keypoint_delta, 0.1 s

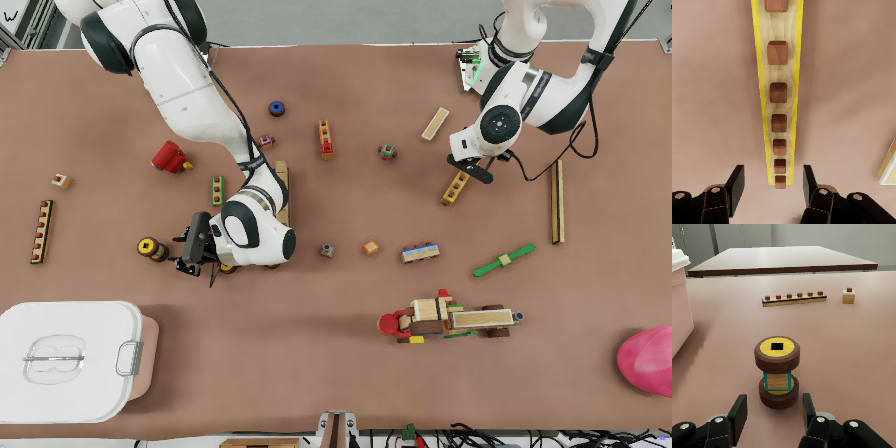R -441 872 257, -92 39 8, 9 0 100, 51. L 398 855 545, 29 87 40, -81 0 58, 53. Camera 933, -2 94 35, 100 2 0

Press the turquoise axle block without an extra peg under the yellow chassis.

R495502500499501488502501513 L500513509493500506511499493
